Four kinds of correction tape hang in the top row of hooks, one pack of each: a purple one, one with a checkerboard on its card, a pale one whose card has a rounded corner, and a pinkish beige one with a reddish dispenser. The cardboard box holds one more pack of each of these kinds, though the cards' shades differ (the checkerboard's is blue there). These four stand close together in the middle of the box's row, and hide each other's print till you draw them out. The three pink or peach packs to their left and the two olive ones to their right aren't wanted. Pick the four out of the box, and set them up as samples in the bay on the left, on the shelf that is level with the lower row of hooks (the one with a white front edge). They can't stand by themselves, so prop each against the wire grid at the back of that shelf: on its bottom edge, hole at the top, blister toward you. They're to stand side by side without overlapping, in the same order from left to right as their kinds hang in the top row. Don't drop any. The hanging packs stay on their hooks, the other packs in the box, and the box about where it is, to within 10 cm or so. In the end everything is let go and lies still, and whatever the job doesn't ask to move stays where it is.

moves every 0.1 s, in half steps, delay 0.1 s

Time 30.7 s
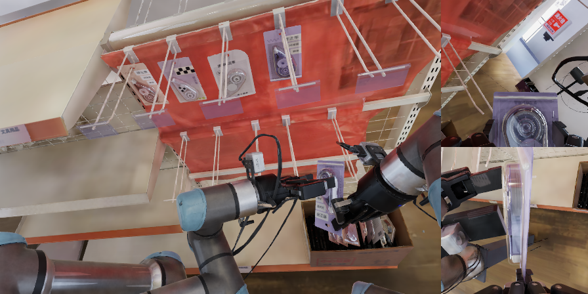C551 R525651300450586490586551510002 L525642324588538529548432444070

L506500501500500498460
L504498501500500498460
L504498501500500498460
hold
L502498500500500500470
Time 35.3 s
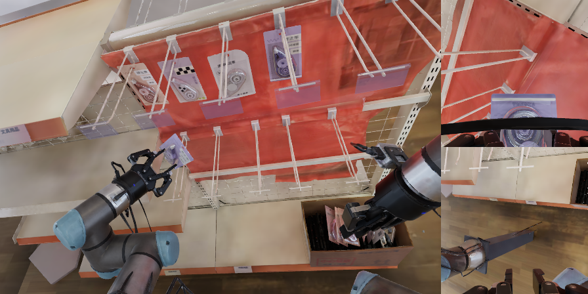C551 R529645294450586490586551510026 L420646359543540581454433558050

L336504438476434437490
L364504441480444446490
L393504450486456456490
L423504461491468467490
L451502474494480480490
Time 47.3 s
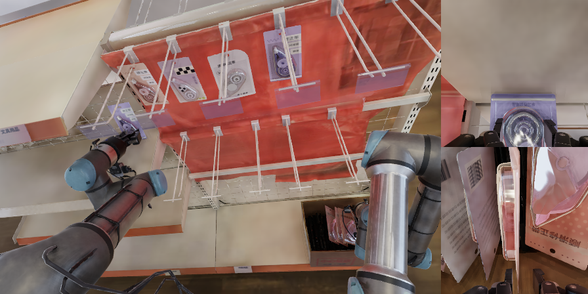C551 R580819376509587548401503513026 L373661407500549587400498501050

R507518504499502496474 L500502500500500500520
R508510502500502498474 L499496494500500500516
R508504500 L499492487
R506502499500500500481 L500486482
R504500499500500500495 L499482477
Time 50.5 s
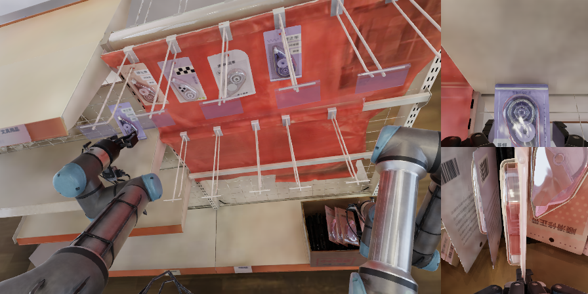C551 R583812376502587550401494515002 L373654399500548587400498501070

R570370474499508539498
R578360465493514539498
R577362455479524534498
R572368447470530532498
R562374441462536530498
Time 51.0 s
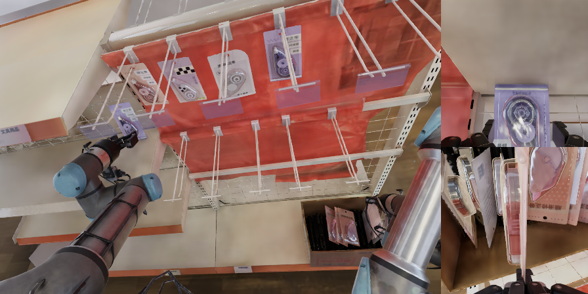C551 R593793372488587548405475520002 L373654399500549587400498501070

R554376437458540529498
R544374428457544527498
R535372424455546524498
R522366417458546523498
R511362412458548521498
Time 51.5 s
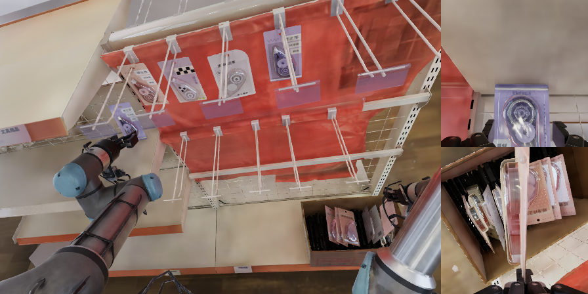C551 R601774363483593533416469545002 L373654400500549587400498501070

R496356404458550521498
R486354402460552519498
R471352396461554517498
R474386420471542511498
R466386418473542510498
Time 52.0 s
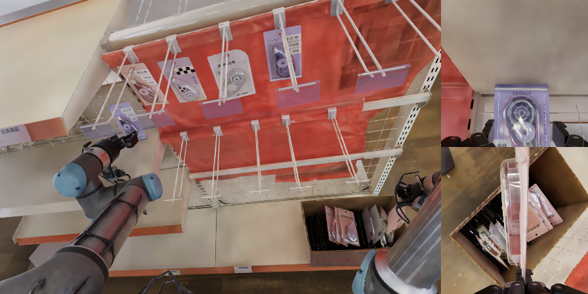C551 R601753349479596518434473570002 L373654400500549587400498501070

R458384416473542508498
R448374407471546508498
R437366403470550507498
R428362398470554507498
R441396422476542505498
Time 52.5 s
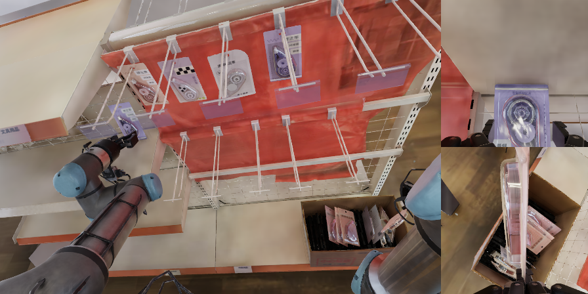C551 R595734336478597509454482587002 L373654400500549587400498501070

R435396421478542505498
R431394420479544503498
R420384415477548503498
R410376411475552502498
R403370409473556502498
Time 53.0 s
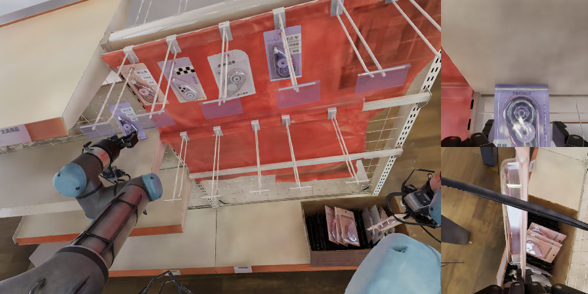C551 R584717324477597502476492597002 L373654400500549587400498501070

R424400430479544501498
R420400429477544501498
R417398433477546501498
R408390429475552500498
R402386429473556500498
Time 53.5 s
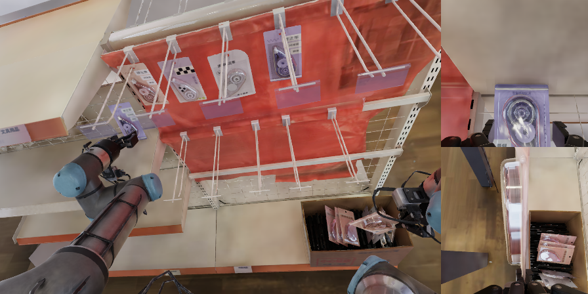C551 R572701313476597496501504600002 L373654400500549587400498501070

R397384430473560500498
R398386435473560500498
R398390438473562500498
R402394448473562502498
R404400452473562502498
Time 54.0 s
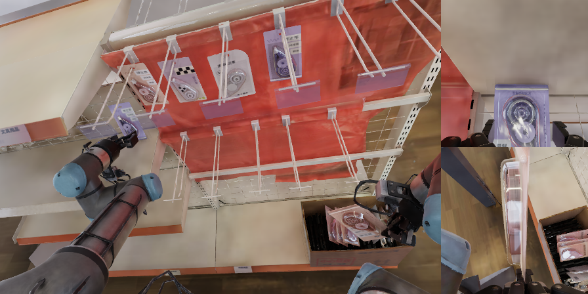C551 R557684303474596491531518593002 L373654400500549587400498501070

R408404462472562504498
R411410466472562504498
R416414474472562504498
R421420479474562506498
R427424487474562506498
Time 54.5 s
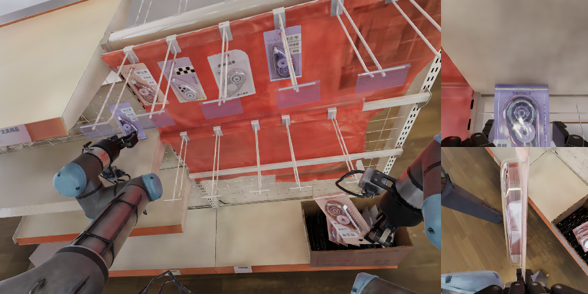C551 R543670297468594487559530575002 L373654400500549587400498501070

R432430494473562508498
R438434502473562508498
R441438506473562510498
R445442514475562510498
R449446517475562510498
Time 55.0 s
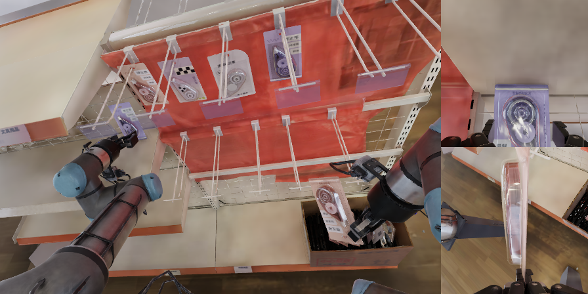C551 R533660297460591486577541548002 L373654400500549587400498501070

R452448521475562510498
R454450522475562510498
R465462516482548508498
R476474513486532507498
R486484507493518504498
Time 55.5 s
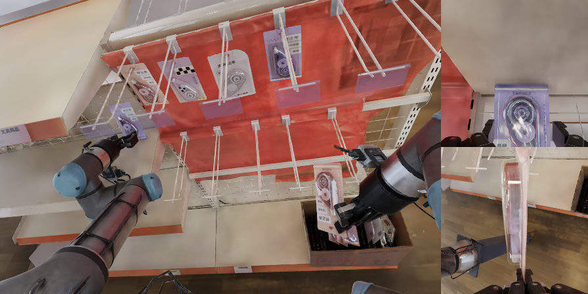C551 R526652299451587490585550515002 L373654400500549587400498501070

R493492504495510503498
R498496501
hold
hold
hold
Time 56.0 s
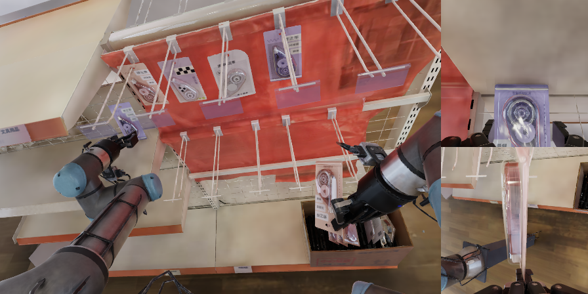C551 R525651300450586490585551510002 L373654400500549587400498501070

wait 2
L530494493501508506500
L604480469504528519500
L695468432509556539500
L774462387517580558500
L735470396515570551500
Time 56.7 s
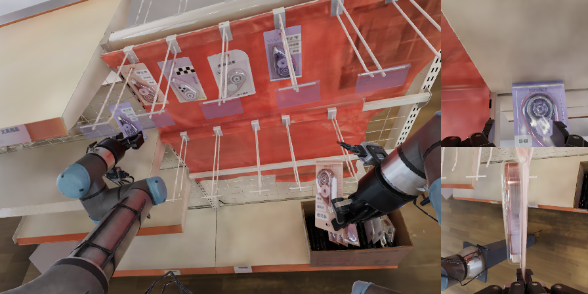C551 R525651300449586490585551510002 L384652396506548588401491512070

L748480368521578557500
L723492358524576555500
L667498386519560542500
L631502402518548535500
L579502437511530521500
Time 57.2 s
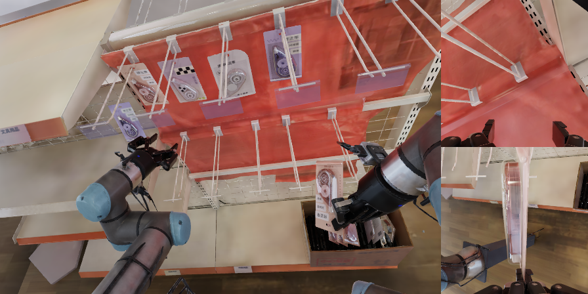C551 R525651300450586490585551510002 L419649378527543586419462545070

L546502462507518514500
L524502479504510507500
L511502490501506504500
L505502495
hold
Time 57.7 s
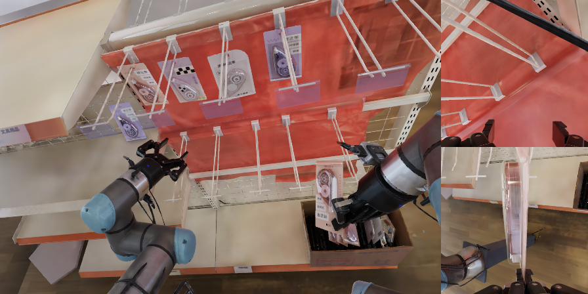C551 R525651300450586490585551510002 L427649372533542584427455551070

hold
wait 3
L502498500
L513498499503504505500
L529496499506512510500
L548494495510520519500
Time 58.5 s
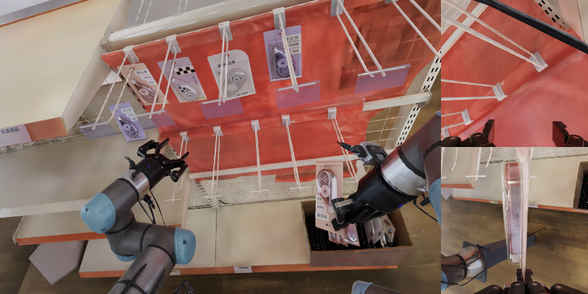C551 R525651300450586490585551510002 L428649372534543584428454552070

L570492492514530528500
L589490488518540535500
L609488483523548542500
L625486475528556548500
L639482468533562553500
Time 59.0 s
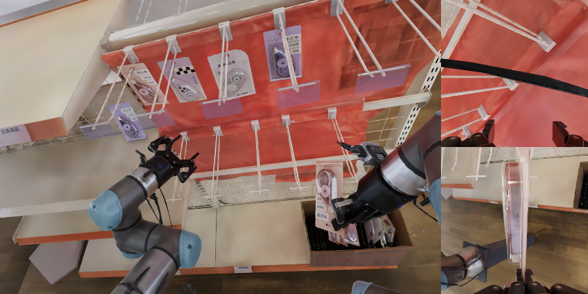C551 R525651300450586490585551510002 L439648370541542581445440559070

L652480458538568556500
L660480450544572558500
L665478439548576559500
L669478429553580560500
L669478419558582559500
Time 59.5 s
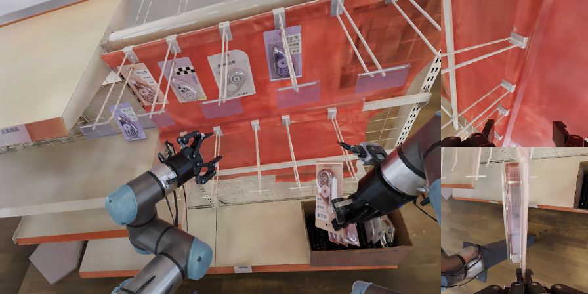C551 R525651300450586490585551510002 L462646364556541571488419557070

L667478411560582558500
L663478401565582555500
L655478393566582551500
L648478389567580547500
L636478387568578543500
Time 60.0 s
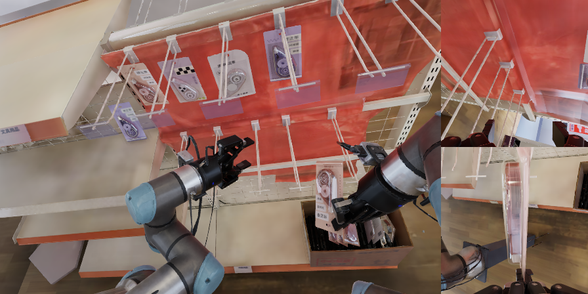C551 R525651300450586490585551510002 L487643350572540556532409524070

L626478386567574539500
L613480387564570534500
L602482393561564529500
L588484400556558526500
L575486411549550520500
